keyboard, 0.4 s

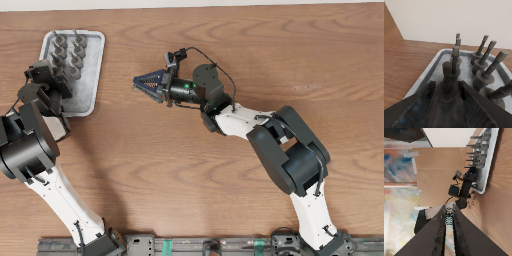R -157 716 370, -98 -1 20, -1 100 1, 15. L -454 862 485, -18 29 94, 98 0 18, 38. Camera 895, -3 94 33, 100 3 0

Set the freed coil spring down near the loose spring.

R> x6 L> d6 r52 s20 k1
